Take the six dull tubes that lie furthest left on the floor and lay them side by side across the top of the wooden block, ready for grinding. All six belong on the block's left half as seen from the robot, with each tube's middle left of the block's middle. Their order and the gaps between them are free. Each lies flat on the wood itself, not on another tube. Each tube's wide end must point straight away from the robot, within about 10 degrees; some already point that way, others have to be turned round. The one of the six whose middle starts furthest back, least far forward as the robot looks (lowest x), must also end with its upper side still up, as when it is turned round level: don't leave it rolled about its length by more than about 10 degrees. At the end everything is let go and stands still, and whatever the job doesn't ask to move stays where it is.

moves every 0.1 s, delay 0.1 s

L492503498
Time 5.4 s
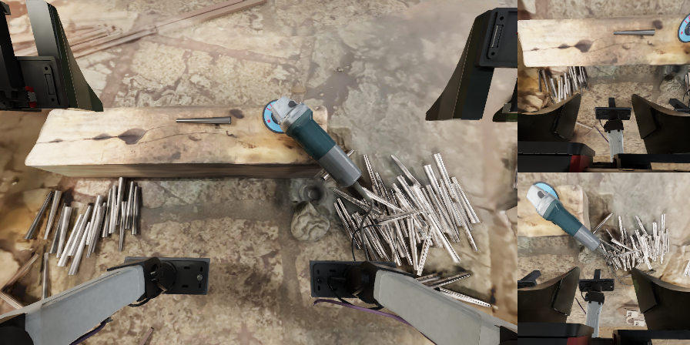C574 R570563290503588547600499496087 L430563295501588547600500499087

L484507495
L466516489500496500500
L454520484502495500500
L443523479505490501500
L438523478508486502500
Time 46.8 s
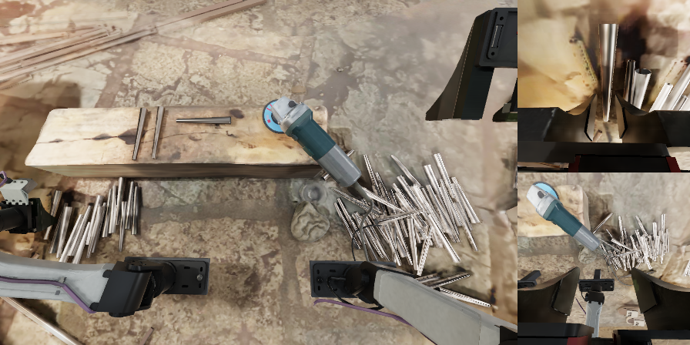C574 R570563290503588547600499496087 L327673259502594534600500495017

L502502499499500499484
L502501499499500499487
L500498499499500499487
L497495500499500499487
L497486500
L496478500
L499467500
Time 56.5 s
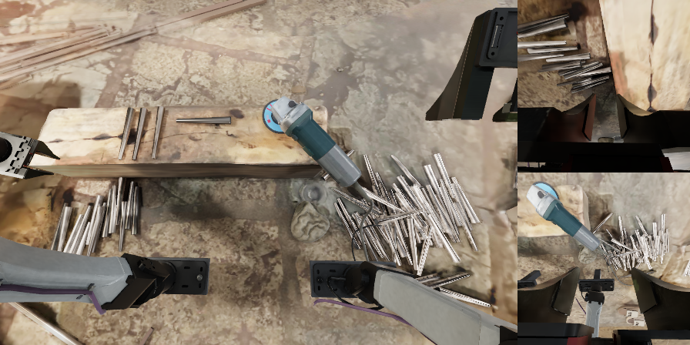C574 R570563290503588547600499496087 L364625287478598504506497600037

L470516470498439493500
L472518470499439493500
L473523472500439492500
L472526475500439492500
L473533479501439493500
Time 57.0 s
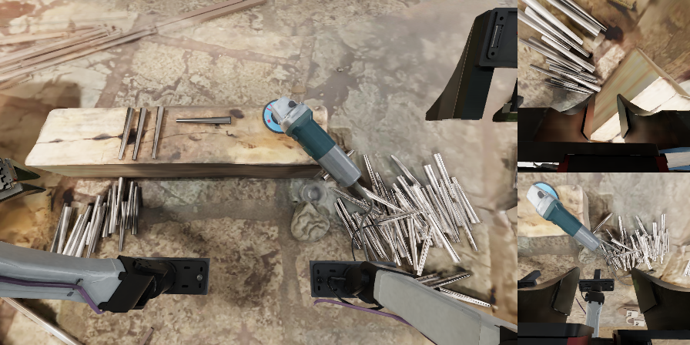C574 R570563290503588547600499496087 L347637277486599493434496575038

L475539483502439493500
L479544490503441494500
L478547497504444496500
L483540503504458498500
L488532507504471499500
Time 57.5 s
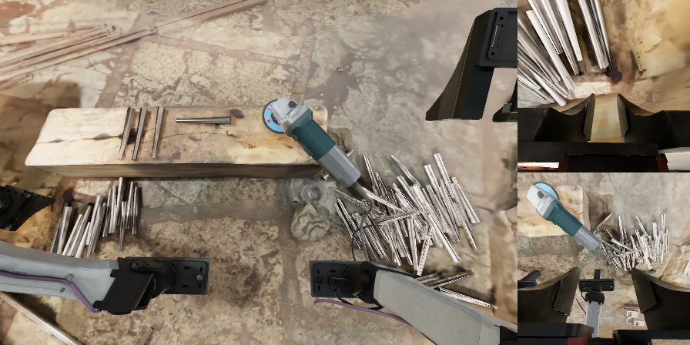C574 R570563290503588547600499496087 L338658270499599488401501516038

L492519508503483500500
L494510508503491500500
L497502506502495499500
L499498506502498499500
L501496505
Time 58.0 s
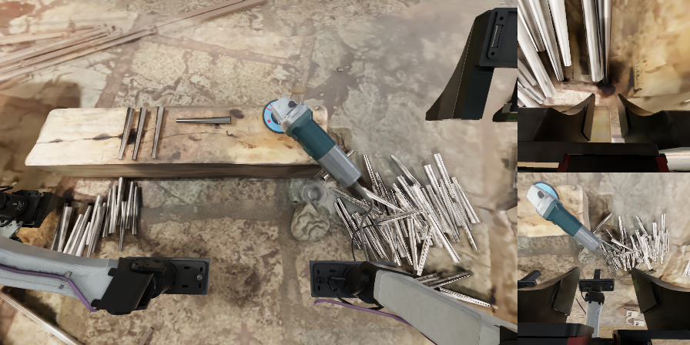C574 R570563290503588547600499496087 L335665271498599490400498502038

L502495504502500497500
L504495503501500497500
L505495503501500496500
L506496502500500496500
L508498500500500496500
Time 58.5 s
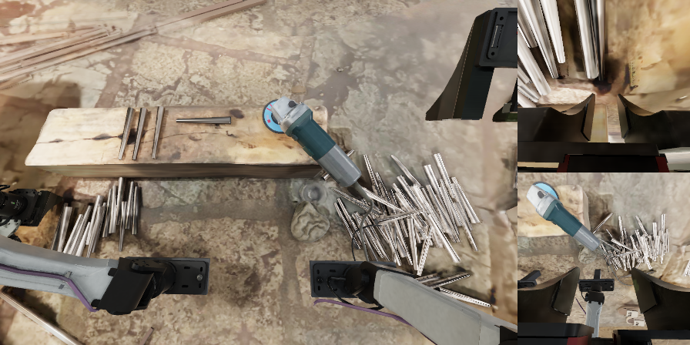C574 R570563290503588547600499496087 L333664273496600492400496502038

L510500498499500495500
L510502498499500496500
L507502498499500497500
L504501499
L502501499
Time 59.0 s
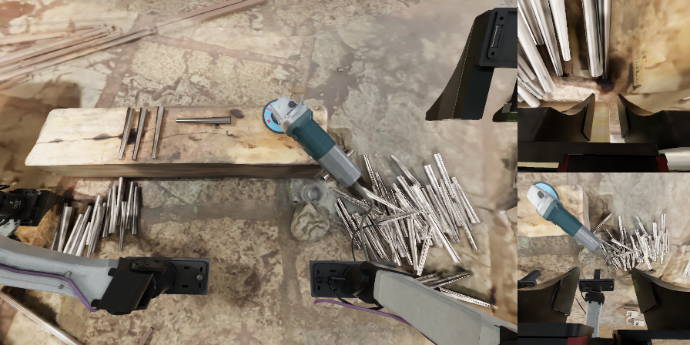C574 R570563290503588547600499496087 L336664272500600491400500501038

hold
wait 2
L500509499500500500491
L500517498500500500491
L500523499500500500493
L498525500
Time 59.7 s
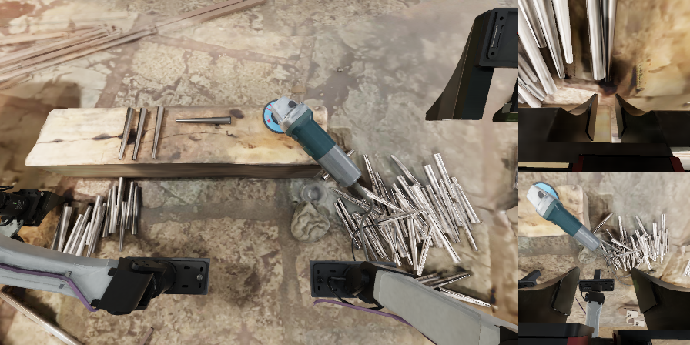C574 R570563290503588547600499496087 L337667271503599490400503501029

L494520501501500503500
L492515502501500504500
L491509502502500505500
L491505503502500505500
L492503497501500505500
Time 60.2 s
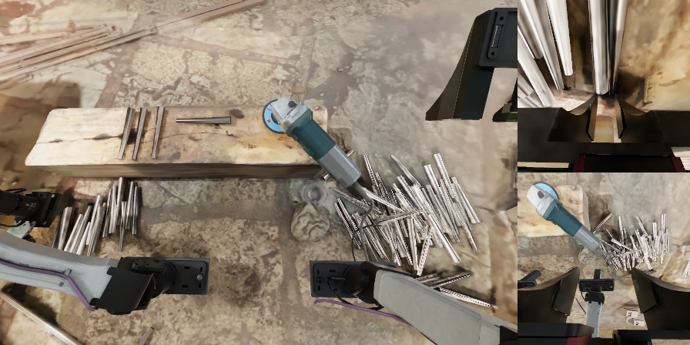C574 R570563290503588547600499496087 L338673271504599490400504501029

L492502492501500504500
L493502487501500504500
L491499484501500504500
L491499485500501505500
L491499486499501505500
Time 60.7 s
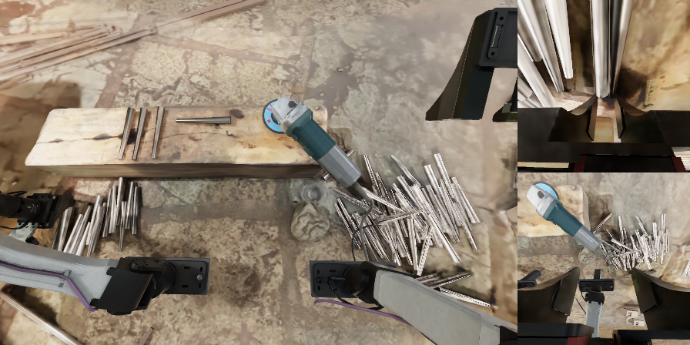C574 R570563290503588547600499496087 L338673271505600494400505500029

L491499486497501505500
L492499486497501505500
L491502486496501505500
L492505486496501505500
L492505487496501504500
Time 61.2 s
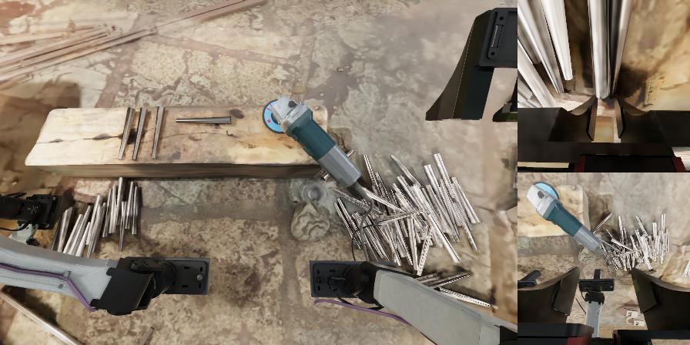C574 R570563290503588547600499496087 L338673270504600495400504501028

L492505487496500504500
L492505487496500504500
L492505487496500504500
L492505488496500504500
L492505488496500504500
L493505488496499504500
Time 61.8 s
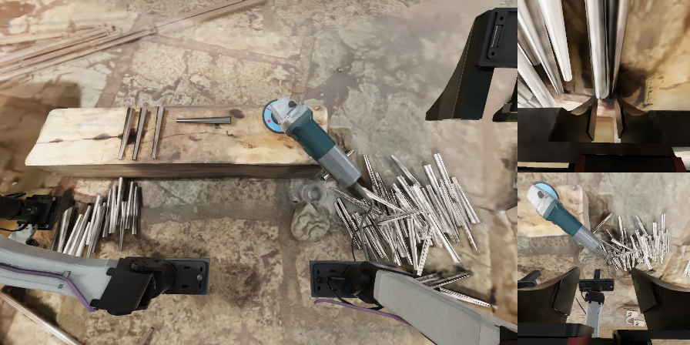C574 R570563290503588547600499496087 L338673270504600495400504502028

L493505488496499504500
L493505488496499503500
L493504488496499503500
L493504488496499503500
L493504488496499503500
L493504488496499503500
L493501488496499503500
L493497488496499503500
L493497487496499503500
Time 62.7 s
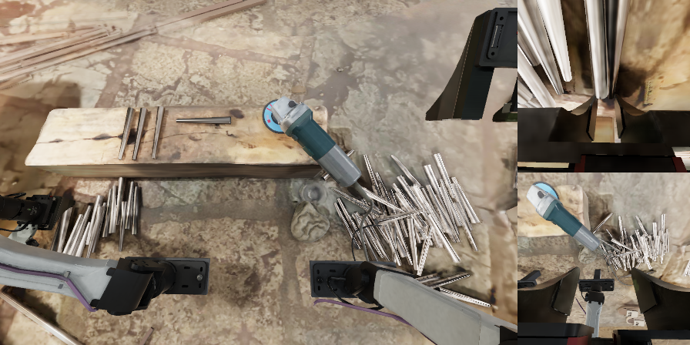C574 R570563290503588547600499496087 L338673270503600495400503502028

L493497488496499503500
L494497490497499503500
L496497492497500503500
L496497492497500502500
L496497492497500502500
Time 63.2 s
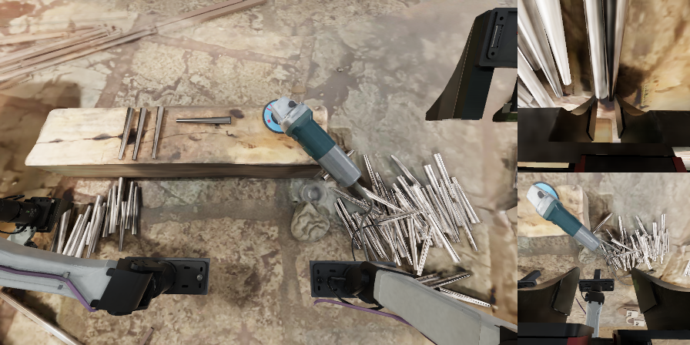C574 R570563290503588547600499496087 L337674269503600494400503501028

L496500492497500502500
L496503492497500502500
L496504492497500502500
L496505493497500502500
L496504493497500502500
L496504492497500502500
L496504493497500502500
L496504492497500502500
L496504493497500502500
L496504493497500502500
L496504493497500502500
L496504493497499502500
L496504493497499502500
L496504493497499502500
L496504493497499502500
L496504493497499502500
L496504493497499502500
L494501496497499502500
L493499499497499502500
L491499499497499502500
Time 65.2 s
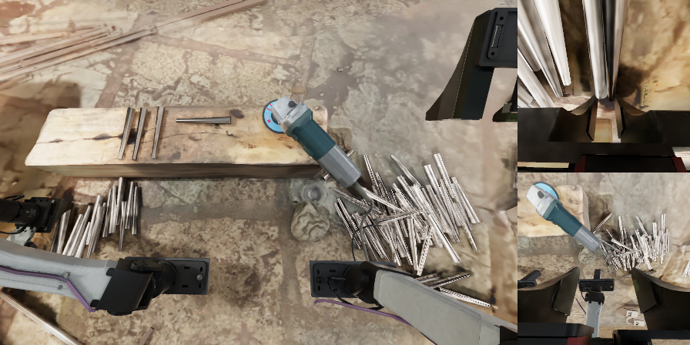C574 R570563290503588547600499496087 L337674268502600494400502502028

L490499499497500502500
L491499501
L495500504
L497501505
L499503506
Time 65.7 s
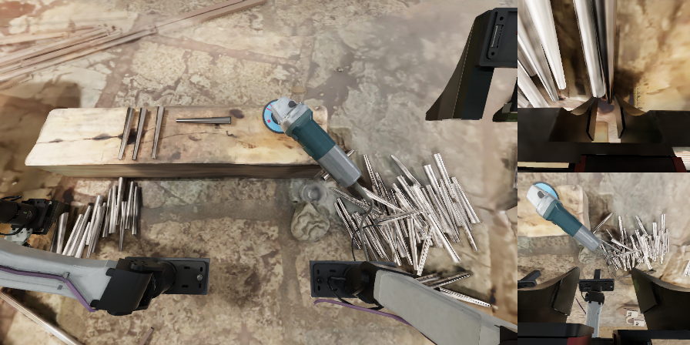C574 R570563290503588547600499496087 L335674266500600491400500502028

L498503506
L499503506
L499503506
L499503506
L499503506
L499502507
L500503506
L500503506
L500503506
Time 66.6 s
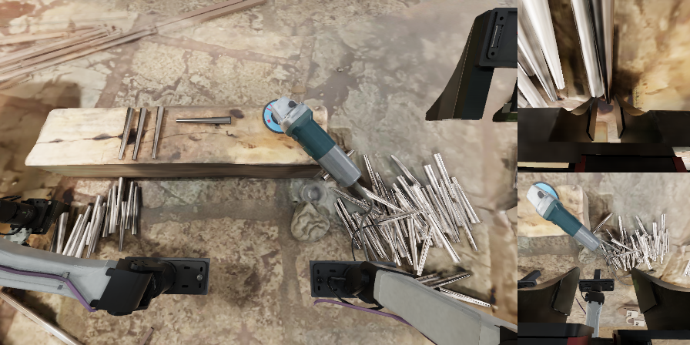C574 R570563290503588547600499496087 L334674267500600490400500502028

L501502506
L501503506
L501503505
L501503505
L501502504
L501502504
L501503504
L501502504
L501503504
L501502504
L501503504
L501503504
L501502504
L501502504502500500472
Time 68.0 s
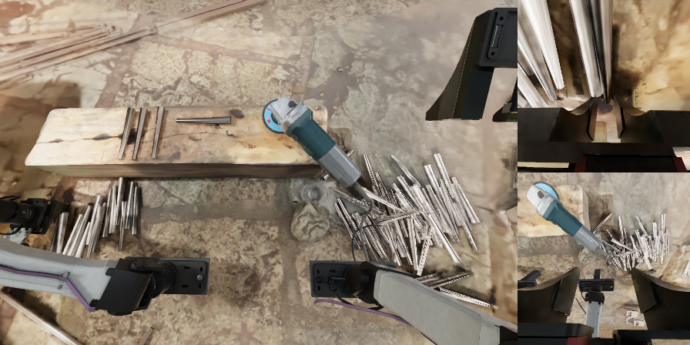C574 R570563290503588547600499496087 L334674267500600490400500502028

L501502504502499500472
L504502503501500498486
L506502502501500498490
L504498503501500498490
L502495503501500498490
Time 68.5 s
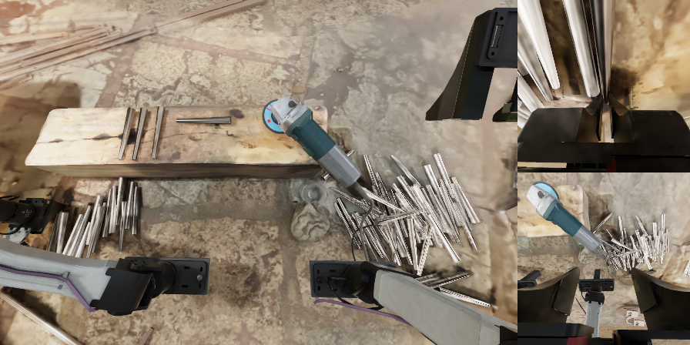C574 R570563290503588547600499496087 L333674267499600491400499501011

L500487503
L500479503
L501468503
L502457502
L501449502
L499442503
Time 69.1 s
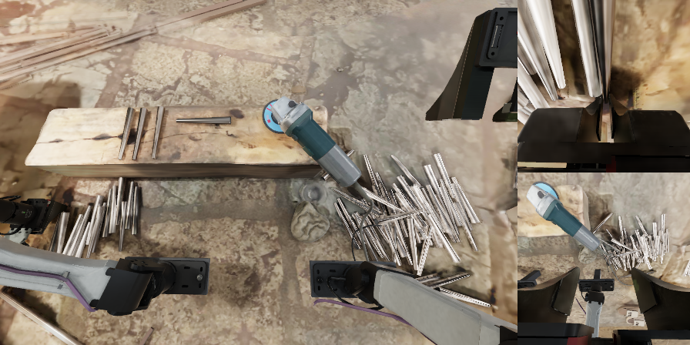C574 R570563290503588547600499496087 L336673266504599489400504501011

L495443504502500503490
L493448505503500504490
L493456505503500504490
L493461505503500504490
L492461505502500505490
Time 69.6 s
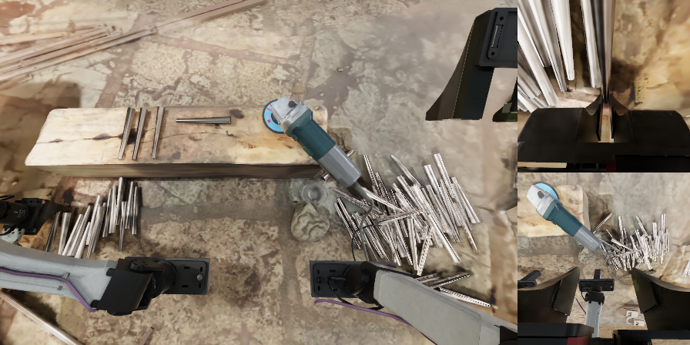C574 R570563290503588547600499496087 L336669266505599489400505501011

L492461505502500505490
L491463505502500505490
L491470505502500505490
L493480504502500503490
L496491503
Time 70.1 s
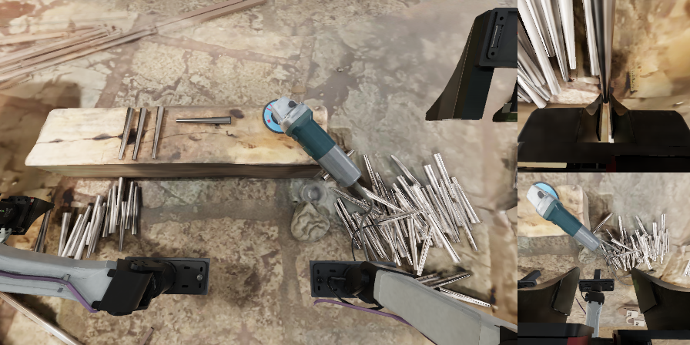C574 R570563290503588547600499496087 L335660267502600491400502501011

L497497502
L498499501
L498499501
L497499501
L497499501
L498500501
hold
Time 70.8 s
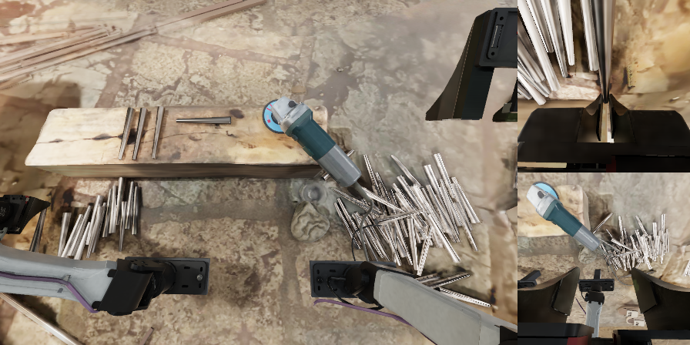C574 R570563290503588547600499496087 L334659267501600491400501501011

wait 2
L502493499500506500490
L504485499500512500490
L510468498500526500490
L516453498499539500490
L523446501499551500490
L530447503498559499490
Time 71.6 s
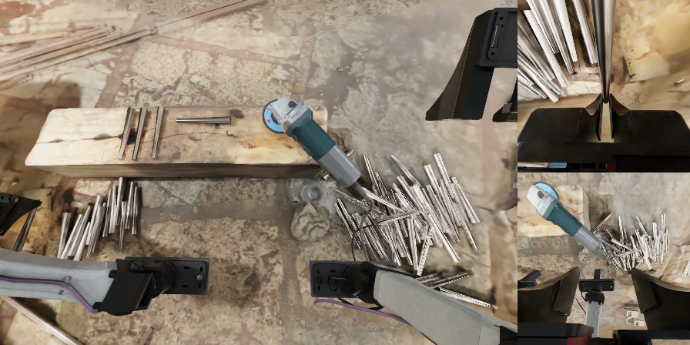C574 R570563290503588547600499496087 L335646268496600493404498528011

L537456505497564498490
L541464506496566496490
L544471507495566496490
L544475509496566496490
L545479511496566497490
